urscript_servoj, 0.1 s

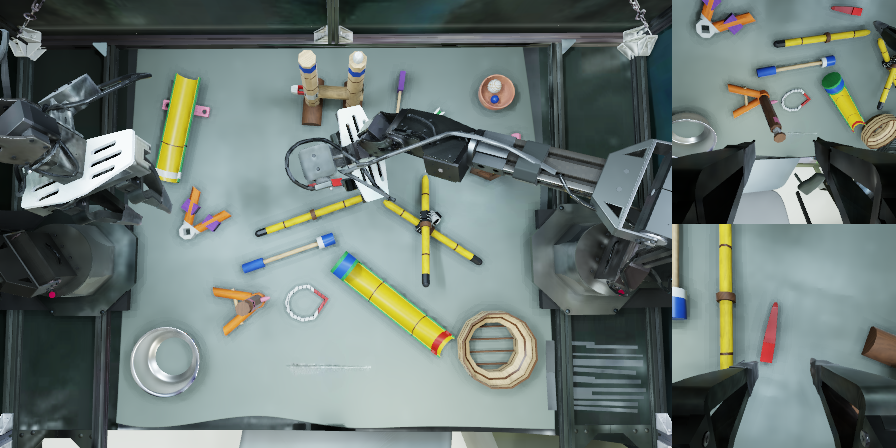R joints -26 17 11 17 42 -53, 163 -13 69, -4 39 -92, 95 29 8, 41. L joints 37 -28 17 -25 90 -71, 61 229 300, -25 -38 -89, 28 -91 31, 40. Camera 3 -2 854, 7 0 -100, 0 -100 0
servoj([-0.4463, 0.3008, 0.1890, 0.3007, 0.7299, -0.9265]) # right
rq_move(85) # right
servoj([0.6428, -0.4943, 0.3039, -0.4351, 1.5789, -1.2343]) # left
rq_move(87) # left

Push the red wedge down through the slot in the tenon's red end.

servoj([-0.4450, 0.2780, 0.2530, 0.4042, 0.6443, -0.9097]) # right
rq_move(81) # right
servoj([0.6043, -0.4779, 0.3546, -0.4308, 1.5306, -1.2266]) # left
